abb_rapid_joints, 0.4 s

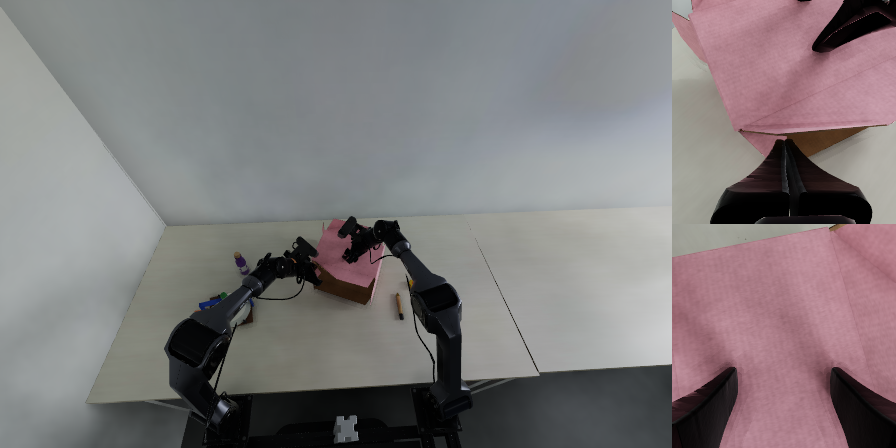R joints 19 123 -106 24 56 -49, 482 -80 157, 28 40 -87, 83 -56 0, 69. L joints -27 101 -72 -26 30 39, 401 57 174, 43 -45 -78, -73 -69 -1, 0. Camera -76 10 987, 64 -4 -77, -4 -100 2
T_ROB_R: MoveAbsJ [19.4,122.9,-105.6,23.8,55.5,-49.2], vmax, fine, tool0;
T_ROB_R: g_MoveTo 69.0;
T_ROB_L: MoveAbsJ [-27.2,101.4,-71.6,-25.7,29.7,38.8], vmax, fine, tool0;
T_ROB_L: g_MoveTo 0.0;

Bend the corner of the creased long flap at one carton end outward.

T_ROB_R: MoveAbsJ [19.3,124.6,-103.8,23.4,56.4,-49.4], vmax, fine, tool0;
T_ROB_R: g_MoveTo 69.8;
T_ROB_L: MoveAbsJ [-27.4,104.0,-78.7,-22.5,34.1,34.2], vmax, fine, tool0;
